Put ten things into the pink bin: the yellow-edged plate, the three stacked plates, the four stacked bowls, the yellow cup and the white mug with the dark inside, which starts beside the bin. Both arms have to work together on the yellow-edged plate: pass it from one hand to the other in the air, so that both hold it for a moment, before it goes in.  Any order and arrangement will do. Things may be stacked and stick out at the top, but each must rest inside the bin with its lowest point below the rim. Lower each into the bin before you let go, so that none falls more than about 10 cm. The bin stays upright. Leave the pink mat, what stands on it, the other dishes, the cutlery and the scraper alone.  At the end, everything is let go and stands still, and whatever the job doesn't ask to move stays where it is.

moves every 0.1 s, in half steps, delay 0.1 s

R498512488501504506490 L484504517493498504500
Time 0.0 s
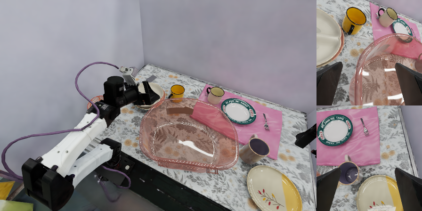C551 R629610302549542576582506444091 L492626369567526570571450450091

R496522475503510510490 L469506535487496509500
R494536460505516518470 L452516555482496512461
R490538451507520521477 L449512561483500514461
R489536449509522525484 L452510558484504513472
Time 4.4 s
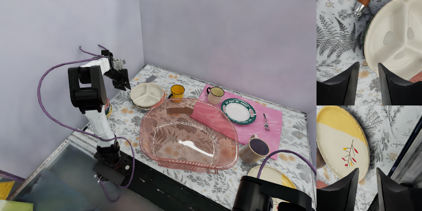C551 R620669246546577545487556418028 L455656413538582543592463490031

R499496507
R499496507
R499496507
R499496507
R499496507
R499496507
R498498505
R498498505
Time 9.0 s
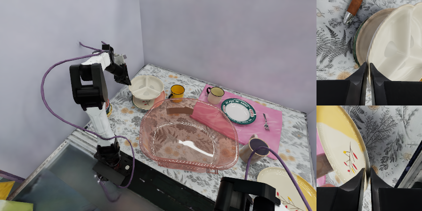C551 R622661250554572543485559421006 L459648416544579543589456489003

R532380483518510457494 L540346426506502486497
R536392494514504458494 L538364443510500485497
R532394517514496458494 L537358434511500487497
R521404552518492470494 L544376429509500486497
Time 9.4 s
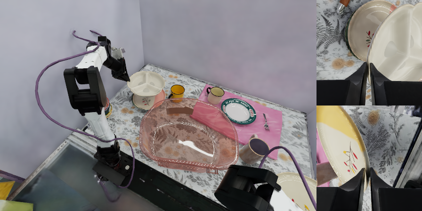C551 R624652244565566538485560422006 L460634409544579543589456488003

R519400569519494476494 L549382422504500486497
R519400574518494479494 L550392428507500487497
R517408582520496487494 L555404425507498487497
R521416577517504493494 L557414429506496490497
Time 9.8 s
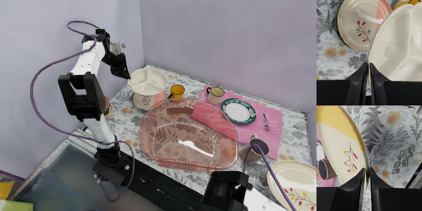C551 R622645255566560546494564423006 L464624399546579542589456487003

R523420581514506497494 L559422428506494490497
R530422556513512491494 L548438445505494488497
R541412551514520488494 L551446443505492488497
R552404554514524483494 L559456441506492490497
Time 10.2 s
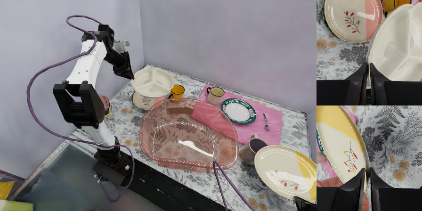C551 R618645266554567551492565424006 L470617391546578542589456485003

R554394575514518479494 L568462432504492491497
R552394567519514476494 L560468443504494491497
R561392567523522476494 L560470447505492488497
R567386570527526474494 L559478450503488489497
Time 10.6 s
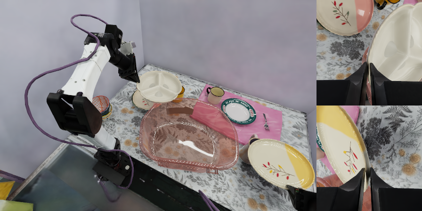C551 R616644274548573549491560421006 L479615381545579541589457484003

R567382566527522470494 L547484465504488491497
R559376584534514470494 L559478462508490489497
R562382564535518468494 L542472482510488485497
R562382560535518468494 L535474488511486487497
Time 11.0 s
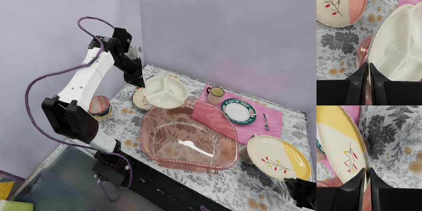C551 R617643280546576546487556418006 L485616374543582539590459486003

R556376579538514468494 L546472480513488486497
R557378572538512468494 L542472489513488486497
R554382566538512468494 L534472495513490486497
R554376580540512469494 L545470487514490483497
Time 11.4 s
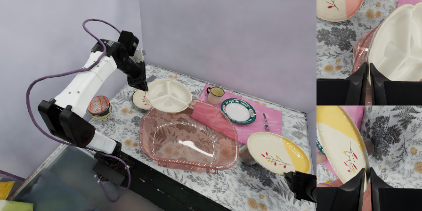C551 R617641284545577545487555418006 L489617369542582538591460486003

R552378572540512469494 L536470494514488483497
R551378570540510469494 L533470498514490483497
R550376584544510472494 L548466483513490482497
R547378575543510470494 L538468495514488483497
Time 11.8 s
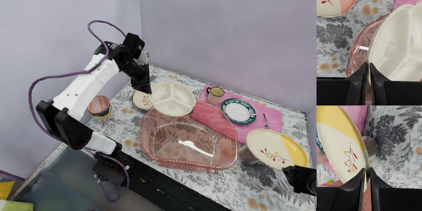C551 R617640287544578544486555418006 L491617367540583539591461488003

R548378572543510470494 L535468497516490483497
R548380567543510470494 L530466502515490481497
R546374586545510474494 L543468491515488481497
R546374586545508474494 L545466491515490481497
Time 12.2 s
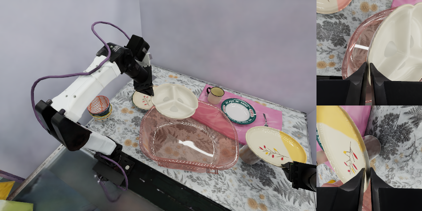C551 R617639291544578545486555417006 L494618364538584539592463488003

R547378579544510472494 L543466495515492481497
R545376587546510475494 L549466490514488479497
R544378581545510474494 L538466500515486481497
R543378579545508474494 L537464501515488481497
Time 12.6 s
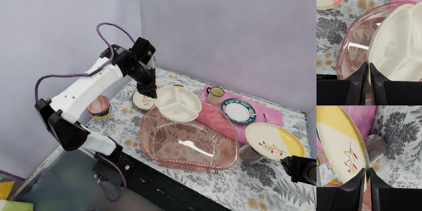C551 R617637296542579546487555417006 L499618359538584539592465486003

R541376589546508475494 L550464487514490479497
R542378582546510475494 L539464497514486479497
R543378579546510475494 L537464501514488479497
R542382573546510475494 L534464504512488475497
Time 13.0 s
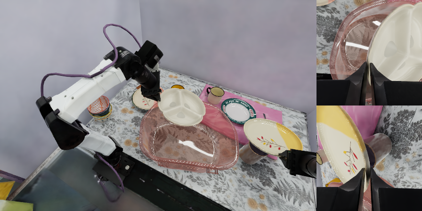C551 R617636300541579546487555418006 L503618355538584539593465485003

R540380574546510475494 L546466493513486477497
R542380573546510475494 L546466493513488477497
R540378578544510476494 L565468477511490478497
R539378581545510478494 L574468469511486478497
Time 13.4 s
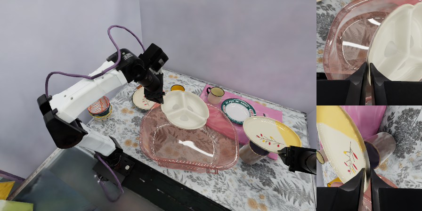C551 R617635302540579547487555418006 L506618351538584539592465484003

R540380578546510475494 L564468484511484478497
R536384571544510476494 L555466493511484478497
R538388562544510476494 L558462494510482476497
R539388561544512476494 L565456490512480475497
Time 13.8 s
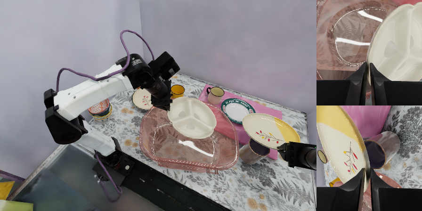C551 R617634305539579547487556418006 L511620346536585539593468485003

R540388558544512476494 L576454482512482475497
R540388558544512476494 L575452480510484472497
R540388558543510475494 L564450493509482470497
R540388558543510475494 L550448505512480471497
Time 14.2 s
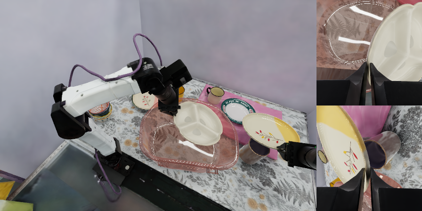C551 R617634305539579547487556418006 L518621338535586538594470483003

R540388558543510475494 L546448509512480471497
R539388556543510475494 L547448507512482471497
R539388556543510475494 L547450507512484471497
R540388558543510475494 L548450504512486471497
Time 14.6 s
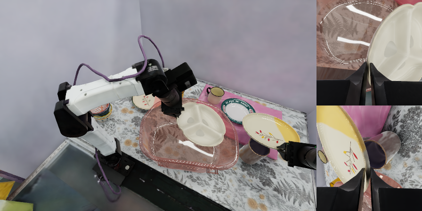C551 R617634305539579547487556418006 L520621337533586540594470485003

R539388556543510475494 L547448507512486471497
R539388556543510475494 L547448507512486471497
R539388556543510475494 L544448510511486469497
R539388556543510475494 L539448513511486469497
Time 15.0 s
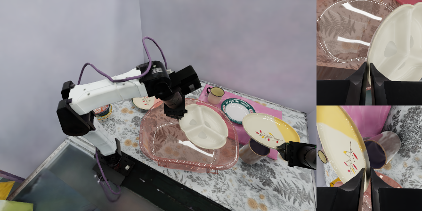C551 R617634305539579547487556418006 L522622335533586540594471485003

R539388556543510475494 L535448518511486469497
R537394555543510475494 L535448518512486471497
R534410550538508477494 L535448518512486471497
R527430542532506483494 L535448518512486471497
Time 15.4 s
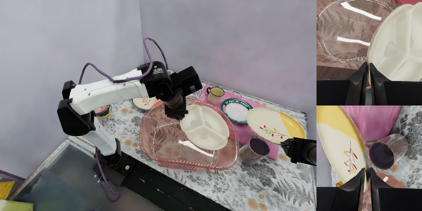C551 R619627308544573552487562423006 L522622335533586540594471485003

R522444532526504486494 L535448518512486471497
R520448528524502485494 L535448518511486469497
R520448528524502485494 L535448518511486469497
R520448528524502485494 L535448518511488469497
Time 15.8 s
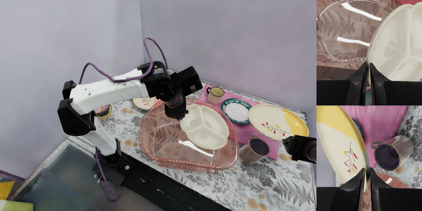C551 R620627309545573552486563424006 L522622335533586540595471486003

R520448528524502485494 L535448518511488469497
R520448528524500485494 L535448518512488471497
R520450528522500486494 L534448516512488471497
R518450529522500486494 L534448516512488471497
R517452527522500486494 L535448518511488469497
R517452527520500487494 L535448518511488469497
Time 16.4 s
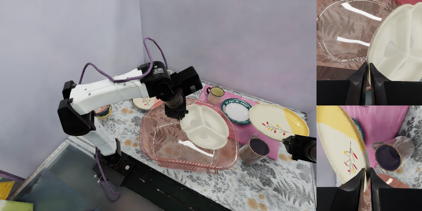C551 R620626309545572553487564424006 L522622335532586540595471486003

R517452527520500487494 L535448518511488469497
R516452525520500487494 L535448515511488469497
R516454525520500487494 L535448515511488469497
R516456525520500487494 L534450516512490471497
R516456525520500487494 L534450516510490472497
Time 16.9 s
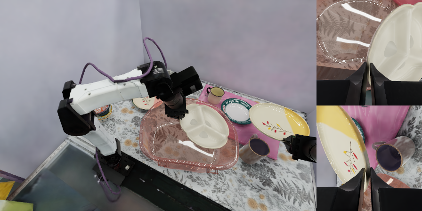C551 R620626309546572553487564425006 L523621335532585541595470487003

R516456525520500487494 L533452514510492472497
R516456525520500487494 L533452514510492472497
R516456525520500487494 L533454514508492473497
R515458524518500488494 L533454514508492473497
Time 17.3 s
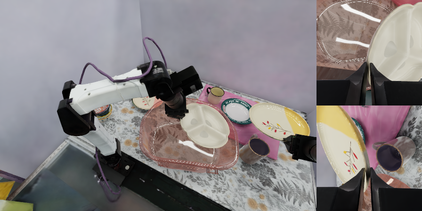C551 R621625310546570554487565425006 L523621336533585541594470487003

R513462520517500489494 L533454514508492473497
R511470517514500492494 L532454512508492473497
R509478513511500494494 L532456512508492473497
R508480511509500495494 L532458512509492475497
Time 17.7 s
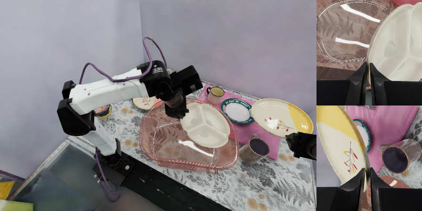C551 R621623311548567556489569428006 L523620336534584542594468488003

R507482510509500495494 L529462512508494477497
R507482510509500495494 L527462513508494477497
R507482510509500495494 L526464511508494477497
R507482510509500495494 L526464511508494477497
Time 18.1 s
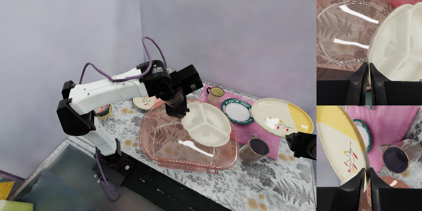C551 R621623311548567557489569428006 L523620336534584542594468488003

R508484511507500496494 L526464511508494477497
R507486510507500496494 L525464512507494478497
R505488509 L525466512507494478497
R503492505 L525466512507494478497
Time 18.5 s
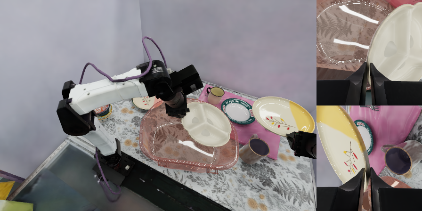C551 R622622312549565558490570430006 L524620336534584543594468488003

R503494505 L526466511507496478497
R502494504 L526466511507496478497
R502494504 L529490512508494477497
R502494504 L530516513508494477497
R502494504 L531546515508494477497
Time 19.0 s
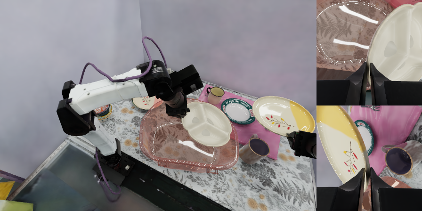C551 R622622312549565558490570430006 L525621336535583543593466488003

R502494504 L526566515509494479497
R502494504 L529566516510494476497
R502494504 L535558518510494472497
R502494504 L539552518511492469497
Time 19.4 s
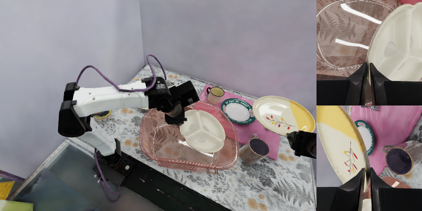C551 R622621312549565558490571430006 L523637336532585543595470489003

R502496504 L541548517512492467497
R502496504 L541552517512492468497
R502496504 L538554516511492469497
R501496502 L538552516511492469497
